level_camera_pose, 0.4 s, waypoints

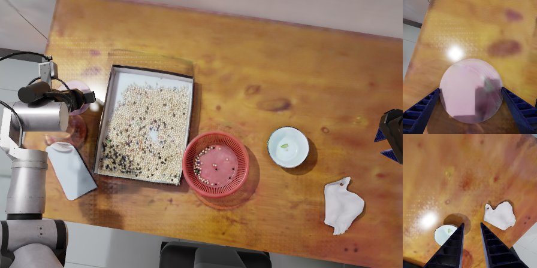R 422 807 114, 8 100 3, 42 0 -91, 28. L -381 987 285, -8 88 47, 99 0 17, 103. Camera 1002, 0 98 17, 100 0 0
R605702278508600503542500409028 L405747321492588547599500517103

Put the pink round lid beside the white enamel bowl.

R605702278508600503541500409029 L405748321492588546599500517103
